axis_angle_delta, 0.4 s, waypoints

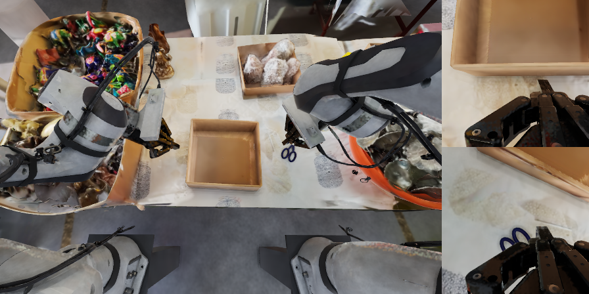R 356 -217 91, -8 30 -95, 90 44 7, 2. L 333 143 100, 0 -53 -85, -100 1 0, 1. Camera 70 0 701, 40 0 -92, 0 -100 1

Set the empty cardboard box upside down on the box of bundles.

right position: -2.0 4.4 0.8; rotation: 0.44 0.23 -0.87 25.8; gripper: 0.0
left position: 0.0 0.0 0.0; rotation: -0.56 -0.53 0.64 0.1; gripper: 0.0
